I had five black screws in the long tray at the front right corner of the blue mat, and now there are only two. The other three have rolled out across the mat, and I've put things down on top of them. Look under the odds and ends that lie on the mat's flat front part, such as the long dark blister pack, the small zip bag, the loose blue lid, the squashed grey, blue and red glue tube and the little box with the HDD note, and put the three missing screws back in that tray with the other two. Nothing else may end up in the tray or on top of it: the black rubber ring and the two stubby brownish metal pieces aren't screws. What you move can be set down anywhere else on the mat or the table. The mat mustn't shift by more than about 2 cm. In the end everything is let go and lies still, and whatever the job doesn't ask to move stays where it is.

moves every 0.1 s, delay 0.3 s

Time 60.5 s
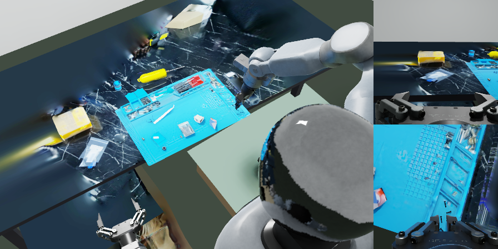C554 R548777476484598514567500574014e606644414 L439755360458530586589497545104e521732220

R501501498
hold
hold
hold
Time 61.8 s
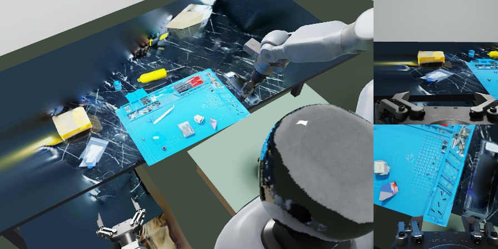C554 R553756471484598515567500574066e612627406 L439755360458530586589497545104e521732220

hold
hold
hold
hold
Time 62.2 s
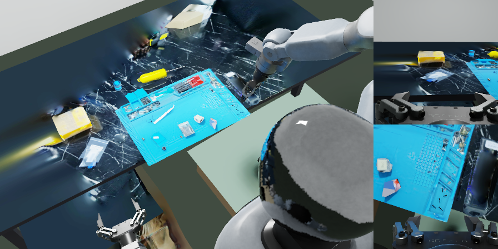C554 R554754470484598515567500574072e612624404 L439755360458530586589497545104e521732220

hold
hold
hold
hold
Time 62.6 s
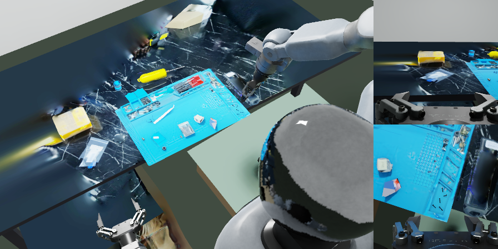C554 R554754470484598514567500574072e612624404 L439755360458530586589497545104e521732220

hold
hold
hold
hold
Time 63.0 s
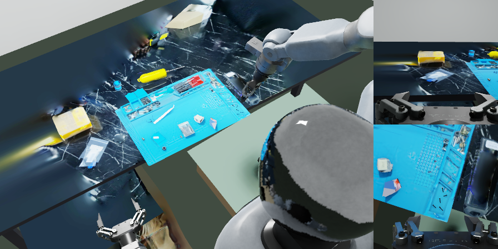C554 R554754470484598514567500574072e612624404 L439755360458530586589497545104e521732220

hold
